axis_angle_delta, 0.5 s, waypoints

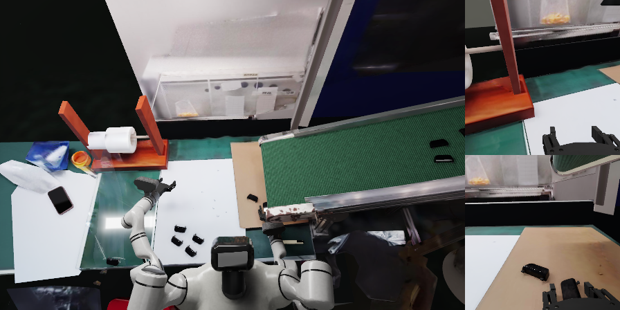R 401 -184 23, 93 9 -36, 10 -99 1, 50. L 519 307 126, 77 -24 -59, -30 -96 0, 62. Camera -90 3 1335, 53 -2 -85, -4 -100 0

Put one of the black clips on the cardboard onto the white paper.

right position: 0.2 0.1 0.1; rotation: 0.85 0.21 -0.48 0.1; gripper: 0.9
